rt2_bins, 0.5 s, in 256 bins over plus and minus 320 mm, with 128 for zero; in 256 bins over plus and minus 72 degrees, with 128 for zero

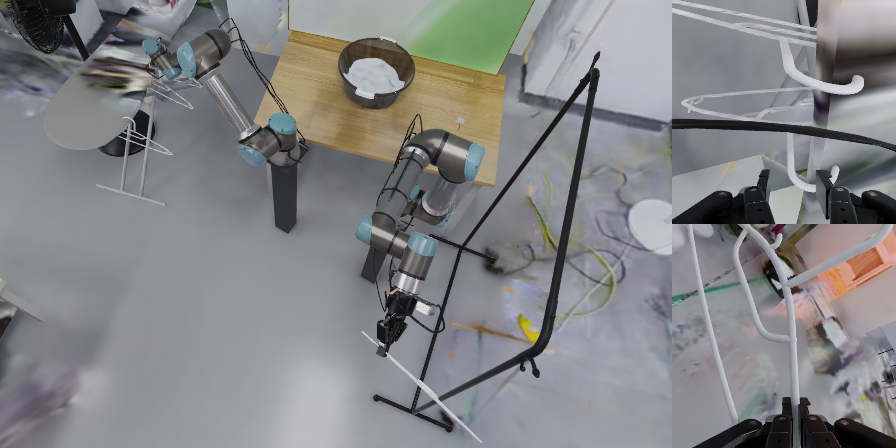R -699 -516 558, -84 -16 -51, -53 40 75, 8. L 148 1104 20, 51 40 -76, -31 91 27, 44. Camera -1050 -474 1805, 43 18 -89, 52 -85 8

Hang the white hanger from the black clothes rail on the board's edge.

0 140 183 108 126 111 102 255 128 128 128 128 128 128 127
